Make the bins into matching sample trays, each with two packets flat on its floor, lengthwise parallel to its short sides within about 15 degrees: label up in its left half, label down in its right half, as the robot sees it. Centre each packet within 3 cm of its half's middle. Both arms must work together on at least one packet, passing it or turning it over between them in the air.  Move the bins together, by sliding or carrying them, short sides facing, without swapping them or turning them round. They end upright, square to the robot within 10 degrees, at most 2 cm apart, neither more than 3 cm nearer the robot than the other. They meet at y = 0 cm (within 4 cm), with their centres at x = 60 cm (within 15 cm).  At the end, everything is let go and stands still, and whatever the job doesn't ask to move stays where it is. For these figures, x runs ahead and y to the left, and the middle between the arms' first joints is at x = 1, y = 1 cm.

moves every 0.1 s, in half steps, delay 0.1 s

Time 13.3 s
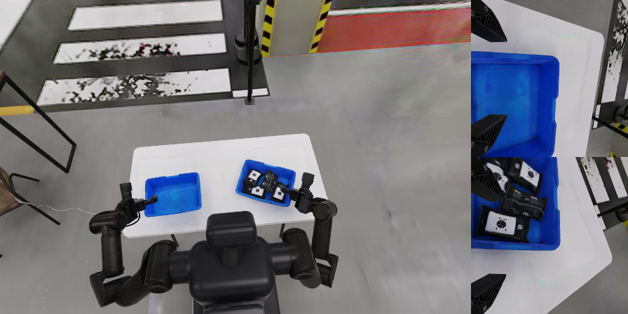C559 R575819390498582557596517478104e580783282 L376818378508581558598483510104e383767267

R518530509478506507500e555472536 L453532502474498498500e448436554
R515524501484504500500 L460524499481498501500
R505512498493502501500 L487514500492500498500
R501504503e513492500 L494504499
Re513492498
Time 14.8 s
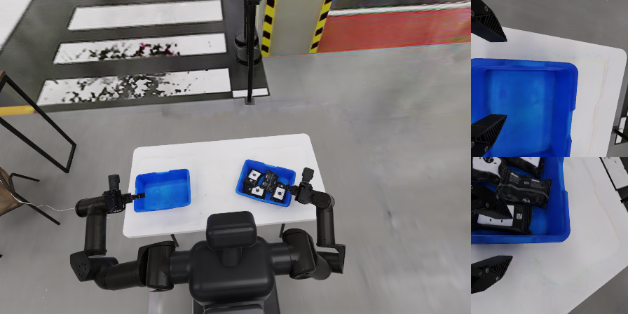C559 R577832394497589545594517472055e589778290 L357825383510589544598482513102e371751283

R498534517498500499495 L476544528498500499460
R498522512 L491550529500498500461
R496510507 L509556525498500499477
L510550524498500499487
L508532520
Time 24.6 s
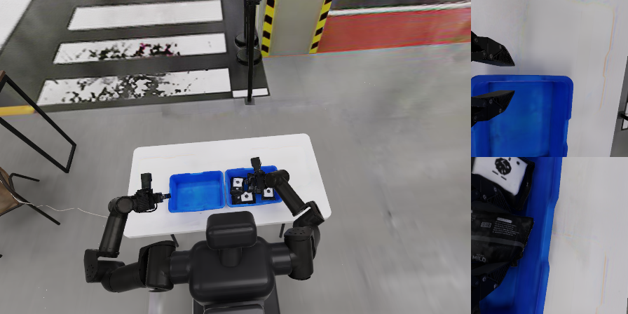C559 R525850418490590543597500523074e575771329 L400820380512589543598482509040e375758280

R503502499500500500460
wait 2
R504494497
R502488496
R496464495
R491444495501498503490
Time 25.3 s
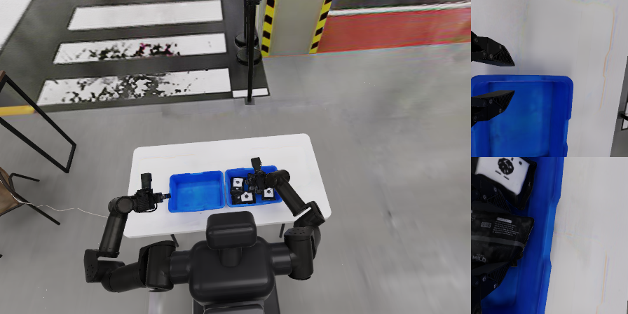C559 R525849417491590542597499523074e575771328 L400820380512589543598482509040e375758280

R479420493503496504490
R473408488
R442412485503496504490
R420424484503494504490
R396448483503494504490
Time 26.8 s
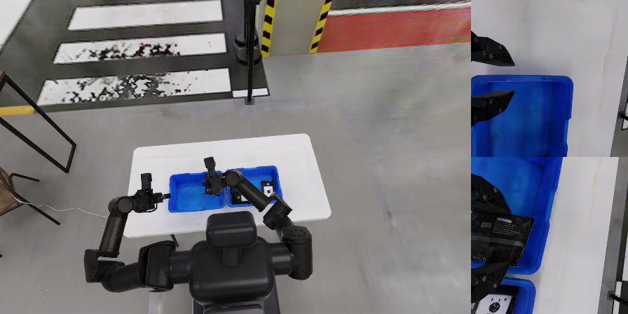C559 R461826405484589543595502531073e541769337 L400820380512589543598482509040e375758280

R465568497
R489582499
R498580499
R500564500
R500548500
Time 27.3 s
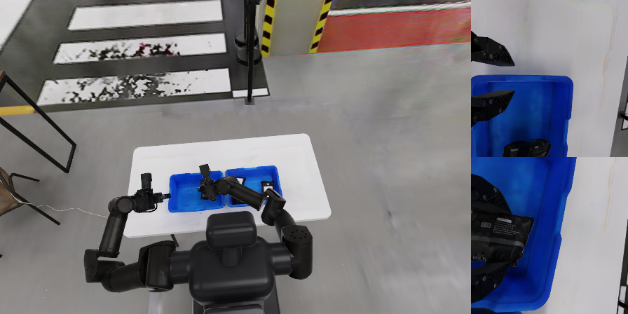C559 R455843404483589543595502532073e537765340 L400820380512589543598482509040e375758280

R500526504
R500512504
R496502503502498501517
R496498503502498501517e501502498
R497498501500498500515
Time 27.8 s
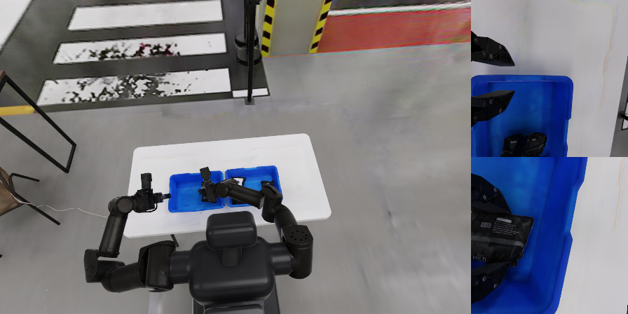C559 R455849405484588544595501533078e536762343 L400820380512589543598482509040e375758280

R496498498499500502507
R496496500
R496496500
hold
hold
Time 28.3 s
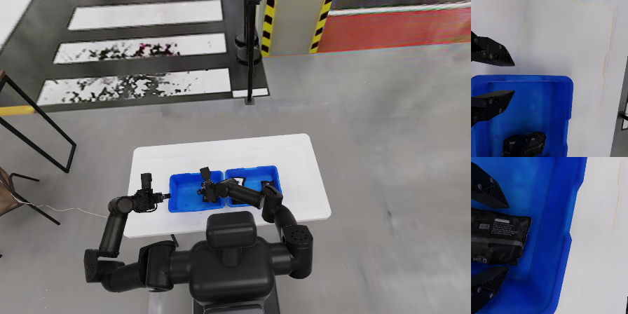C559 R455849404483588544594502533089e537763342 L400820380512589543598482509040e375758280

R498490499
R498482499
R502460496
R503442495
R503418490 L512500502501502503500
R506406485 L524502506e501500507
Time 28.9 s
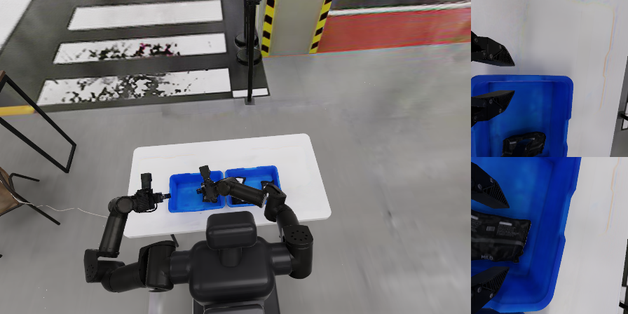C559 R455840403484589544595501533089e541762344 L400820380512590543598483509040e375759281

R527416487499502502500 L557504517504504502500e510512519
R549432490497502501500 L575506522504506505500
R584460500496506498500e579488508 L604506526504508505500
R603480503495508497500e590488501 L615506532503508506500
R620494509495508497500 L623504534506510506500
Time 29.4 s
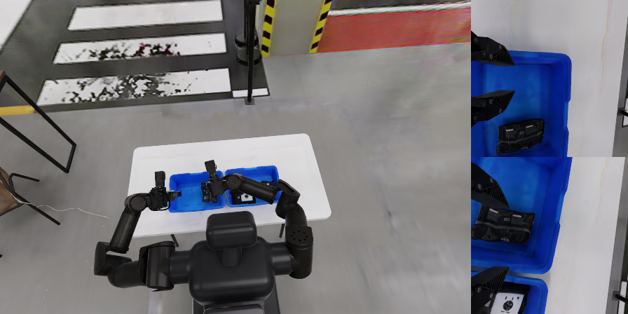C559 R467824400485590541595502530089e555760345 L416822385509589545599487505040e381764287

R622498506494508499500 L620504535506510506500
R624502505493508496500 L618504534505508507500
R622500504493508496500 L620506535505508507500
R622498506494508499500 L621508533504508505500
R623500507494508499500 L616508533503508506500
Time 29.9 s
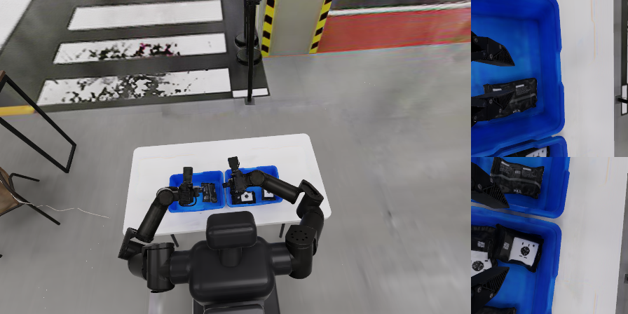C559 R498824401489593536597502523089e577756342 L445824394507587548600494498040e397774301

R623500507493510496500 L614506533505508507500
R623500507493510496500 L616506533505508507500
R622500506495508497500 L617508531503508506500
R624500505495508497500 L616510530503508506500
R624500505493508496500 L615512527505508507540
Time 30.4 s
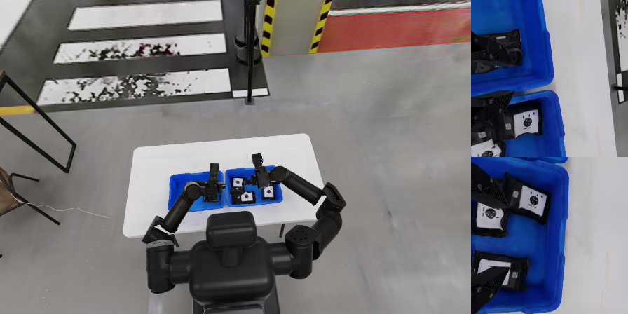C559 R528824402493595531599501517089e595749334 L474826402504586551600500491040e417778314

R626500506493510496500 L617514524505508507540e571482549
R613498506495510497500e536480471 L606516518503508506540e561478546
R601498506495508497500e527486476 L589516516503506506530
R568500505496504498500 L562512508502504505518
R547500505498504499500 L541508504501504503510
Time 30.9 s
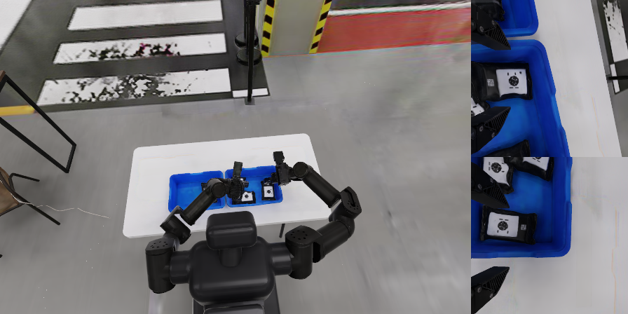C559 R554824403497596526599500510089e605743328 L499829407503584554599506486090e434775323

R520500501 L518502505e502486517
R512500502 L508500502e495490513
L495498504
hold
hold
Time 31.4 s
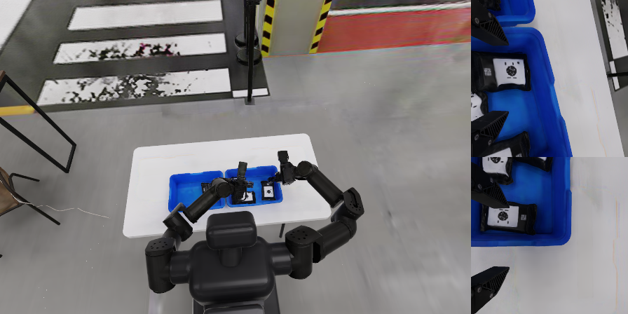C559 R558824403497597526600500509089e606742327 L503830408503584554599506484097e436773326

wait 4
L502520505500496500500
L501540512500494500500
L505560512498492499500
L503570515497492501500e521490511
L502562505e512490511
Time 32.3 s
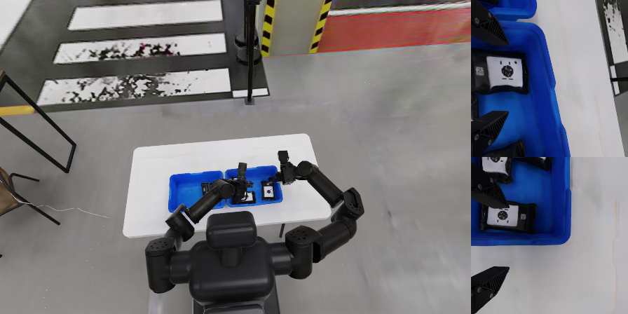C559 R558824403497597526600500509089e606742327 L503838411501584555599506489097e439773326

L495548504
L500534500
L504528497
L508518498499500497500
L513512493e497492510
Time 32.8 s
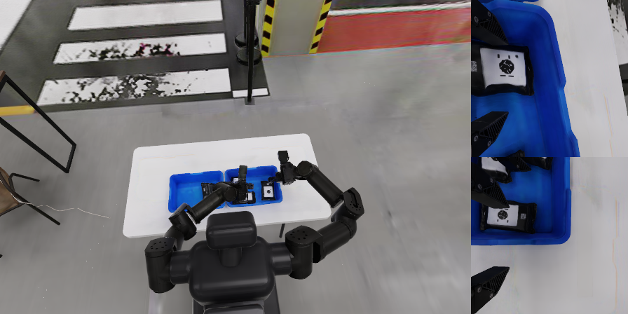C559 R558824403497597526600500509089e606742327 L504847412499584555599507490099e441772327

L526506489498500492500e499490511
L538504488498502490500
L545504488498502487500
L549504485496502486500
L532504490498502492500
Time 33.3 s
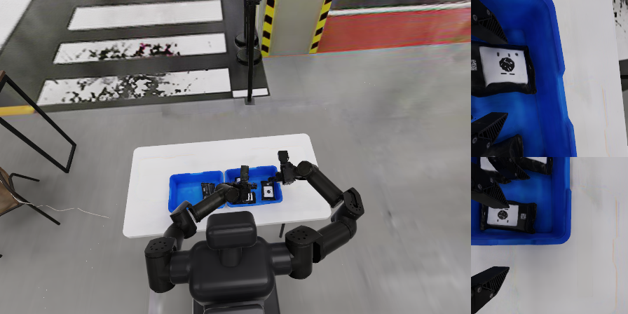C559 R558824403497597526600500509089e606742327 L511847411506584554600499491100e442770329

L515502497
L505490496
L500476496
L489480499
L484488505499500502500e479488514
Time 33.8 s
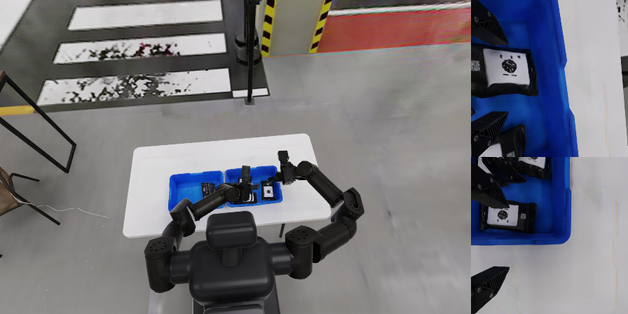C559 R558824403497597526600500509089e606742327 L513845410508584554599497490098e441769330

L480496503e482486513
L483494507
L486498501501500503500
L488498501
L489498499
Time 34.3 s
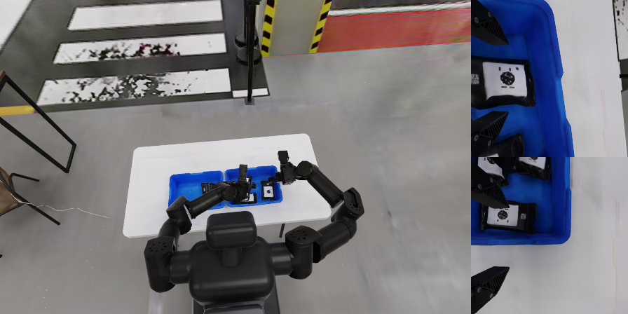C559 R558824403497597526600500509089e606742327 L508844411506584553600499491098e437767332

L486498501501500503500
L496498500
hold
L503500499e496492507
L504500497e496492507
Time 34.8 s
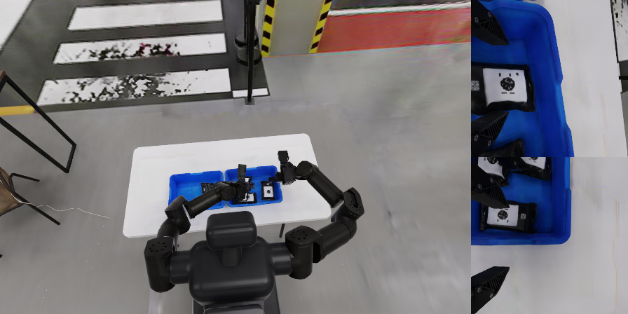C559 R558824403497597526600500509089e606742327 L506844411505584554600500491098e435767332

L501498503
hold
hold
hold
hold
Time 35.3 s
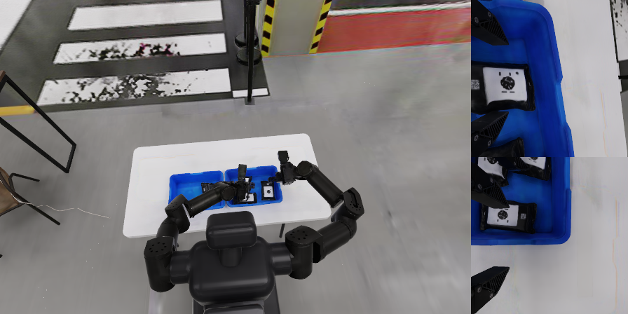C559 R558824403497597526600500509089e606742327 L506844411505584554600501490098e435766333

hold
hold
L506516497
L514530496
L510526494
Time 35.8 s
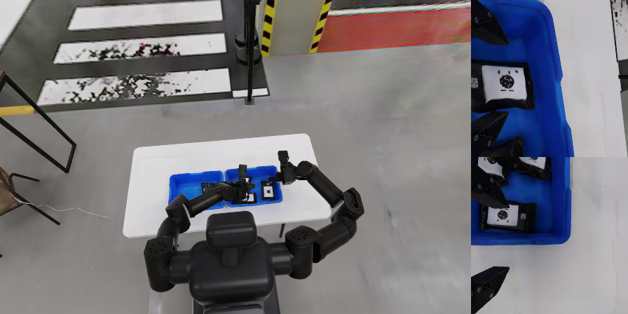C559 R558824403497597526600500509089e606742327 L507845411505584554600500490098e436766333

L500522496
L497524501
L499526497
L499522497
L498516499
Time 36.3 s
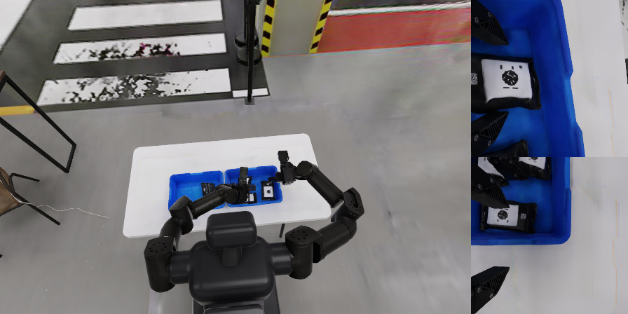C559 R558824403497597526600500509089e606742327 L508851411505584554600500490098e439767332

L499512497
L499502493500500500487
L498492490500500500487
L496488491500500500476e483494507
L498490492500500500483e485492508
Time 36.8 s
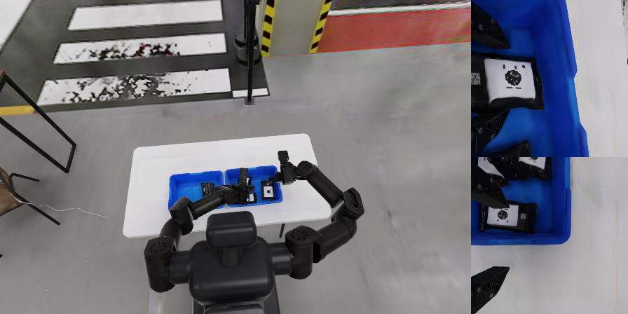C559 R558824403497597526600500509089e606742327 L508851409505584554600500490086e439767332

L496494498502500501460
L498498499500500500460
L497500501500500500460
L496502500500500500460
L496502500500500500460
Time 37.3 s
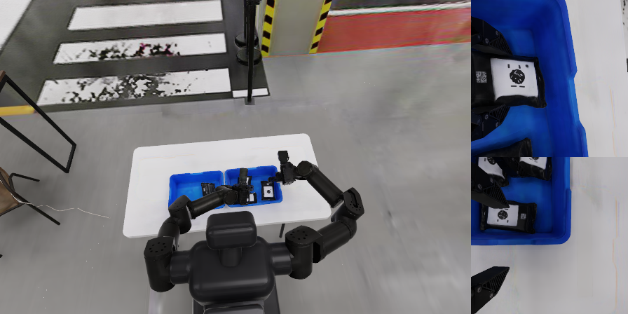C559 R558824403497597526600500509089e606742327 L508850409505584554600500490069e437767332

L496502498500500500460
L498500499
hold
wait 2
L501494498
L501488498
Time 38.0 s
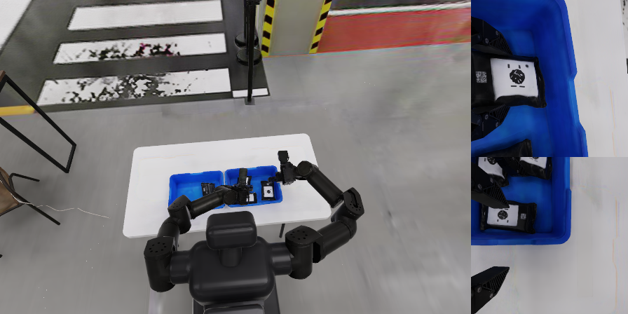C559 R558824403497597526600500509089e606742327 L508850409505584554600500490069e437767332

L500464496500496500490
L501444494
L506416492501496498490
L505398491501496498490
L489400492501496498490
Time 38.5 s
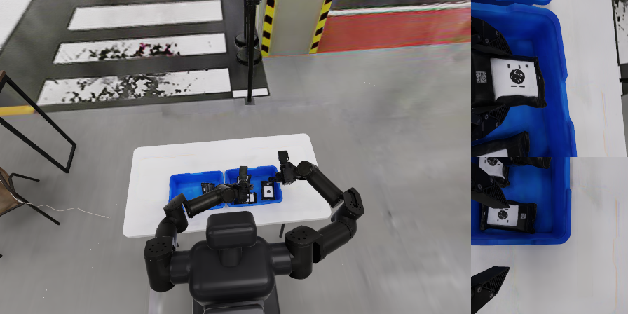C559 R558824403497597526600500509089e606742327 L507838406503585553600500494069e432766333

L472410492503496499490
L438442489503496499490
L419464486501496498490
R494502499499502497500 L392488485500494500490
R489506499498502495500 L391496483501496498490
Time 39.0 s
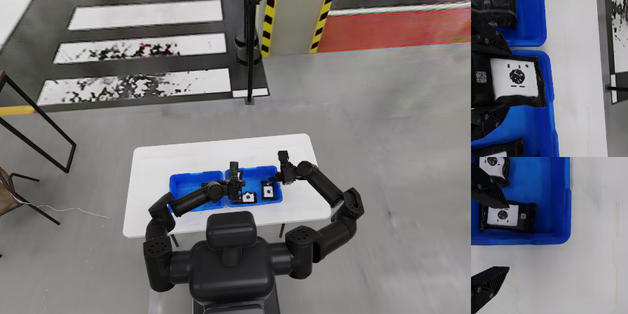C559 R559824403498597526600500509089e606742327 L493823403501584554600500499069e417763331

R471514498500502491500 L385500482500496500490
R464518499501504485500 L387500483500494500490
R451524494500506482500 L388498485
R443530492499506481500 L384500483501496498490
R446528491500506484500 L384500483500494500490
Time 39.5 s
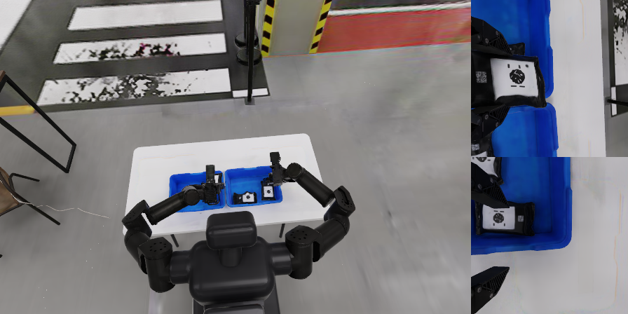C559 R553828403512596526599486504089e600747331 L463823399498584554600500503069e394759320

R452526492500506484500 L385500482500494500490
R468518496499504488500 L386504484500494500490
R475512496499500493500 L382510487500494500490
R493504501e495488513 L399516489
R493502501e502480513 L409518492502494501490
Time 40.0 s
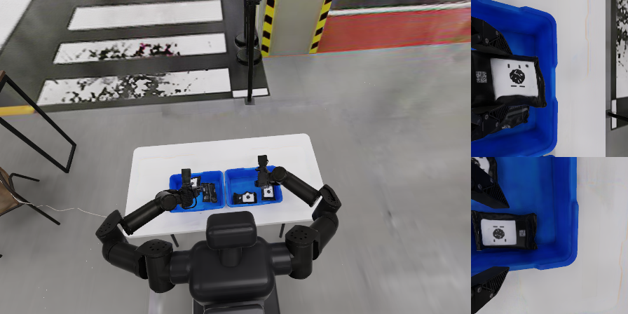C559 R545833402523594525597476500089e591753335 L434825395496584554600500507069e377750306

L439514495e481490467
L456512497
L482504500
L490502502
hold
